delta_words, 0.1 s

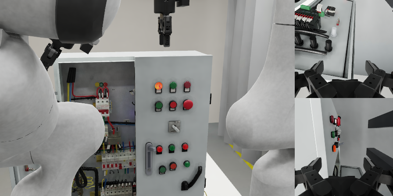R 62 89 1036, 1 100 -1, 12 -1 -99, 84. L -298 147 762, -58 82 1, 16 12 -98, 85. Camera 547, 0 27 96, 100 0 0

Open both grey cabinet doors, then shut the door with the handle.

R left 2 up 12 near 9 tipleft 1 open 1 L right 0 open 1
